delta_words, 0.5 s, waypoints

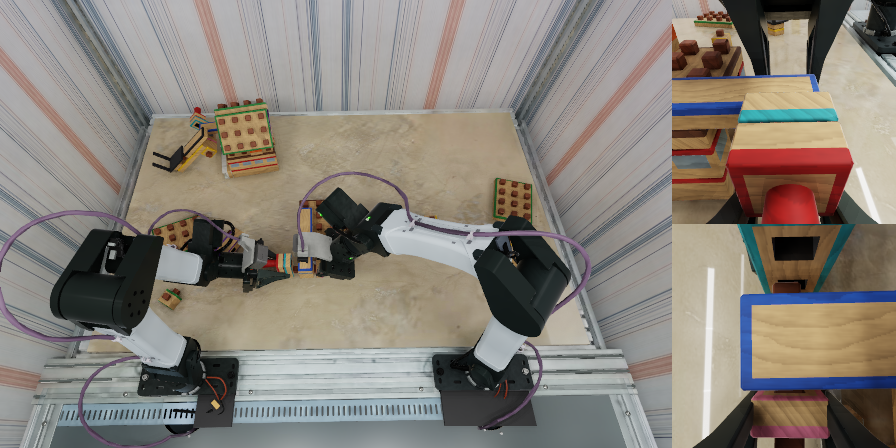R -40 774 328, -50 87 -1, -1 0 100, 31. L -121 780 328, 97 24 3, 3 0 -100, 31. Camera 845, -1 87 49, 100 1 0

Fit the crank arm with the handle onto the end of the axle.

R right 0 tipaway 0 close 31 L left 7 up 1 away 1 tipnear 1 tipleft 1 close 31
